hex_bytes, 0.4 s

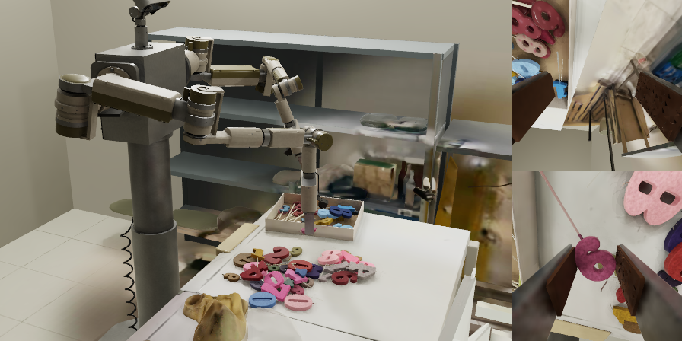R 165 805 1694, 4 100 1, -9 1 -100, 36. L 185 744 2074, 37 93 -2, 5 0 100, 79. Camera 882, 0 34 94, 100 0 0

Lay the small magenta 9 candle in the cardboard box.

6F92ED7D193B8F1AE5B3F8008008008008008000FC
